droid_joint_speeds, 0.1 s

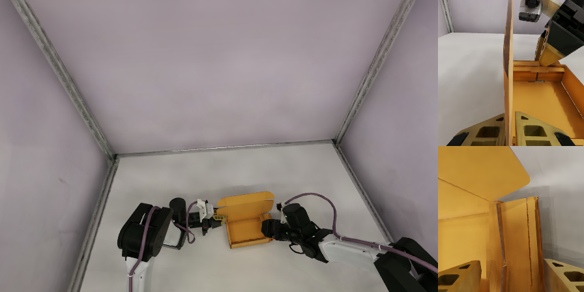R joints 27 88 32 8 -7 34, 307 -126 42, 54 40 -74, 5 -89 -45, 45. L joints -16 130 48 71 69 11, 351 42 64, 7 -99 -7, -100 -8 2, 1. Camera -41 63 884, 68 -2 -73, -7 -100 -3

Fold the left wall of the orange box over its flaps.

[0.12, 0.05, 0.14, -0.25, 0.29, -0.06, 0.39, 0.00, 0.00, 0.00, 0.00, 0.00, 0.00, 1.00]
